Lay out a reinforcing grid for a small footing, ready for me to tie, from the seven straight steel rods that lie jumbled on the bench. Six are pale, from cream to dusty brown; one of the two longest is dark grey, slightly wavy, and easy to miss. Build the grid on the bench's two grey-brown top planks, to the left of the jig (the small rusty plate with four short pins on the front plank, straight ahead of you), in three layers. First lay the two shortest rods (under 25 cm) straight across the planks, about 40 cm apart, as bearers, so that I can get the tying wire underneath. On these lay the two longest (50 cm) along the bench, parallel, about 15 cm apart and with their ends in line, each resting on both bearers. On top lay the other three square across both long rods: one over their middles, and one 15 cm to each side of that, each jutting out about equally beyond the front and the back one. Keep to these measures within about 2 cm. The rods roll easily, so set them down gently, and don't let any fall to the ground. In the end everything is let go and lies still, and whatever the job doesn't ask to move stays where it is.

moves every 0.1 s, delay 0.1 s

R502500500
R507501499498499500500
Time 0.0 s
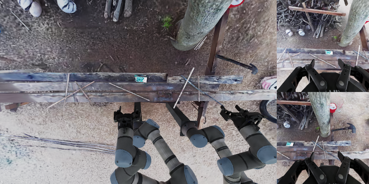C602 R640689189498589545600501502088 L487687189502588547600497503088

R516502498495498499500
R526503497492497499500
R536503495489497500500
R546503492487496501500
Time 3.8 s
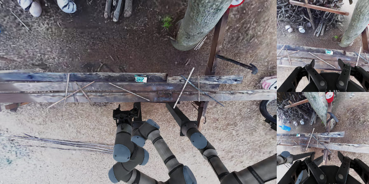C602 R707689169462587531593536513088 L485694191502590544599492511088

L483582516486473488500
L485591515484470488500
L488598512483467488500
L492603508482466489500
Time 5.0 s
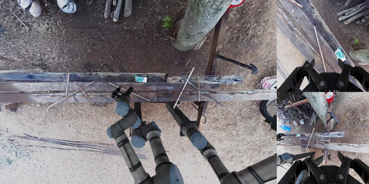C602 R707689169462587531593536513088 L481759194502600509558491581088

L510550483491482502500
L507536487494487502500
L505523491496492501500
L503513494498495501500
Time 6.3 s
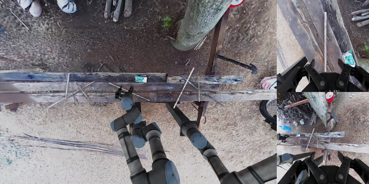C602 R707689169462587531593536513088 L484775189500600500541500591088

L501513500500500499460
L501516500
L500518500500500500474
L500519500500500500489
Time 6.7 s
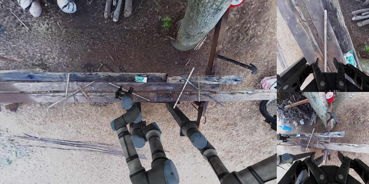C602 R707689169462587531593536513088 L484778189501600500541500591053

L500519500
L500519500
L500517500
L500515500
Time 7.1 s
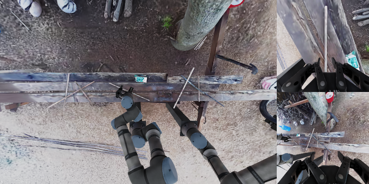C602 R707689169462587531593536513088 L484782189500600500541500591047

L500511500
L500509500
L500506500
L500505500
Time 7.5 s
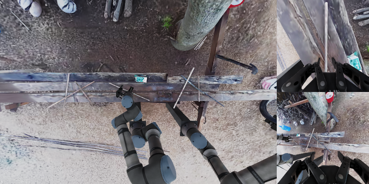C602 R707689169462587531593536513088 L484785189500600500541500591047

L500503500
L500502500
L500501500500500500460
L500501500500500500460
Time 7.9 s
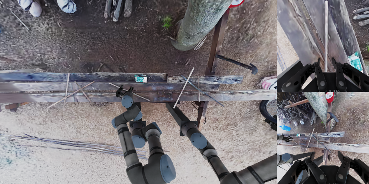C602 R707689169462587531593536513088 L484786188500600500541500591047

L500500501500500500460
hold
L500500501500500500468
L500500501500500500483
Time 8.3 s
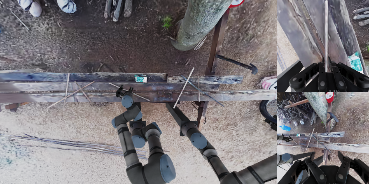C602 R707689169462587531593536513088 L484786188501600500541500591014

L500496501500500500491
L500492500500500500491
L500486500500500500491
L500481500
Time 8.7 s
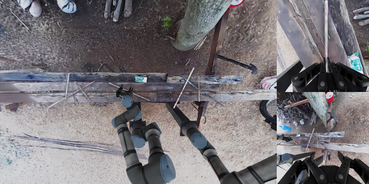C602 R707689169462587531593536513088 L484786189501600500541500591010

L500477500
L500476500
L500475500
L500479500
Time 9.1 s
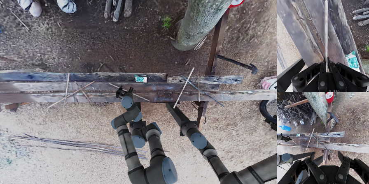C602 R707689169462587531593536513088 L484781189501600500541500591010

L500479500
L500479500
L500477500
L500476500
